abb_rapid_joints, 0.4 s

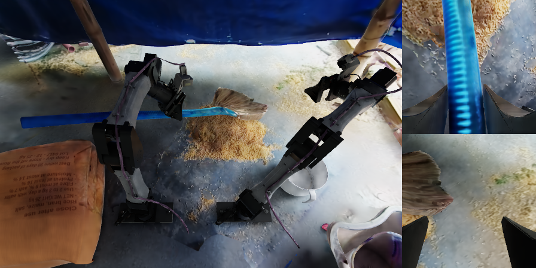R joints -52 123 127 -59 -69 -52, 413 -475 278, 86 42 -28, 43 -90 -1, 87. L joints -7 101 100 -78 39 47, 323 63 218, 8 -64 -76, -86 -43 28, 38. Camera -174 -16 867, 53 -1 -85, -1 -100 1
T_ROB_R: MoveAbsJ [-52.0,123.2,127.2,-58.8,-69.4,-52.3], vmax, fine, tool0;
T_ROB_R: g_MoveTo 87.0;
T_ROB_L: MoveAbsJ [-6.9,100.8,100.2,-77.9,39.0,46.6], vmax, fine, tool0;
T_ROB_L: g_MoveTo 38.2;

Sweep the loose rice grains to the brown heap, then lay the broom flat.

T_ROB_L: MoveAbsJ [-6.0,94.2,97.3,-83.0,37.1,49.1], vmax, fine, tool0;
T_ROB_L: g_MoveTo 0.0;
